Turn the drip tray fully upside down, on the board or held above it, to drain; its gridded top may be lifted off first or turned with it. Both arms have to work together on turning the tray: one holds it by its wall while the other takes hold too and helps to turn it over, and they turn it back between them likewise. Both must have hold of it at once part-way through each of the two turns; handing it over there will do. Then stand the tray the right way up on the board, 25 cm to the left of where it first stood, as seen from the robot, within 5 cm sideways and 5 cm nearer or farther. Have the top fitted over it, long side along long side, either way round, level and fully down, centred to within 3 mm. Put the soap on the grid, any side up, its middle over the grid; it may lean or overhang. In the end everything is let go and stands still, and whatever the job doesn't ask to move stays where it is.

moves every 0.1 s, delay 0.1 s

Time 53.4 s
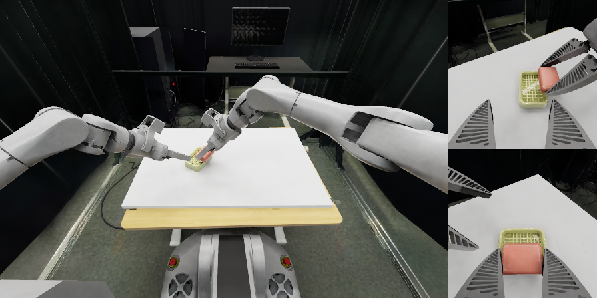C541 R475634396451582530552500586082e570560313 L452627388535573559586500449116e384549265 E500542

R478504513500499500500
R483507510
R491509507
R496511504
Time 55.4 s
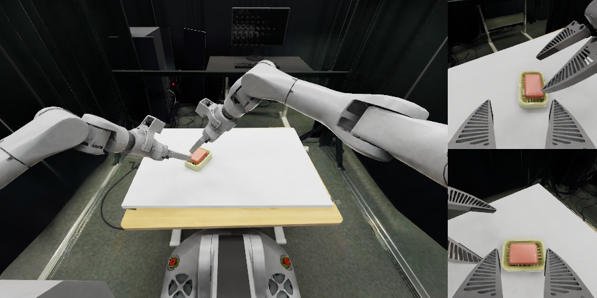C541 R472623397450581529551501586092e568556315 L452627388535573559586500449116e384549265 E500542

R516480494
R507494499
R502498499
R501498499
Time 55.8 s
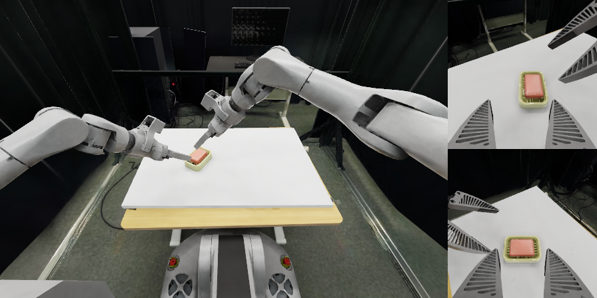C541 R477616395450582530551500586092e573555316 L452627388535573559586500449116e384549265 E500542

hold
hold
hold
hold
hold
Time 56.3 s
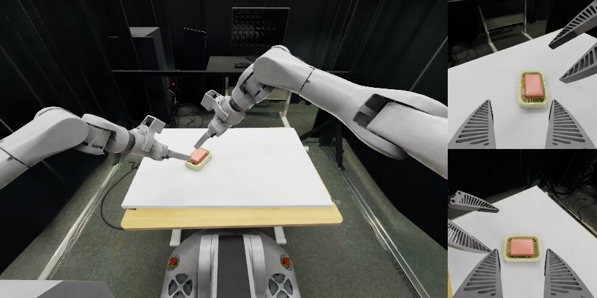C541 R478616395451582529551500586092e573554316 L452627388535573559586500449116e384549265 E500542

hold
hold
hold
hold
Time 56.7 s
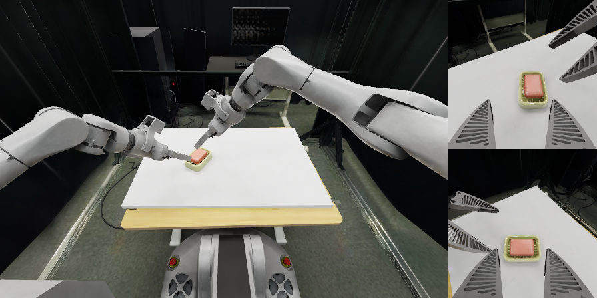C541 R478616395451582530551500586092e573554316 L452627388535573559586500449116e384549265 E500542

hold
hold
hold
hold
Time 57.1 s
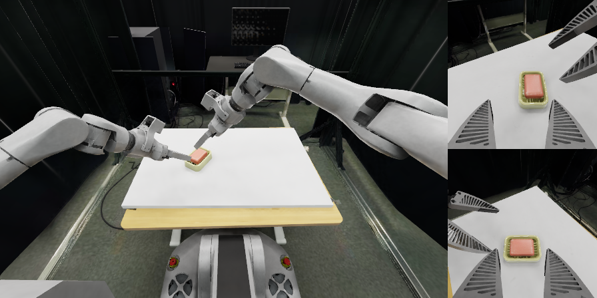C541 R478616395451582530551500586092e573554316 L452627388535573559586500449116e384549265 E500542

hold
hold
hold
hold
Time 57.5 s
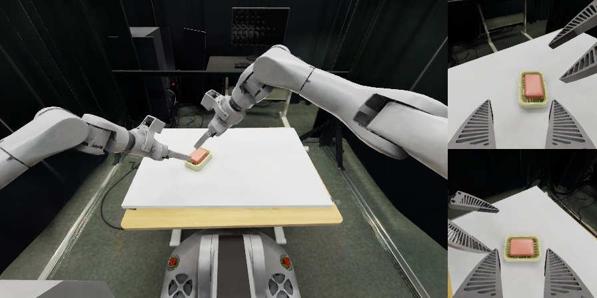C541 R478616395451582530551500586092e573554316 L452627388535573559586500449116e384549265 E500542

done
